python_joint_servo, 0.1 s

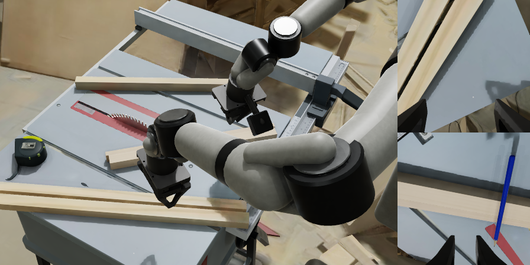R joints -66 19 -80 -106 -32 16 -79, 385 76 117, 14 -5 -99, 43 90 1, 16. L joints -60 83 -69 -109 -12 -6 -65, 366 337 130, 0 0 -100, -91 41 0, 52. Camera -40 770 931, 41 -55 -73, -79 -61 1
right.servo_j([-1.160, 0.339, -1.391, -1.844, -0.553, 0.286, -1.380])
right.gripper.move(0.016)
left.servo_j([-1.042, 1.456, -1.204, -1.911, -0.216, -0.113, -1.127])
left.gripper.move(0.052)

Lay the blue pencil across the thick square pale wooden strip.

right.servo_j([-1.169, 0.365, -1.392, -1.878, -0.540, 0.290, -1.383])
right.gripper.move(0.018)
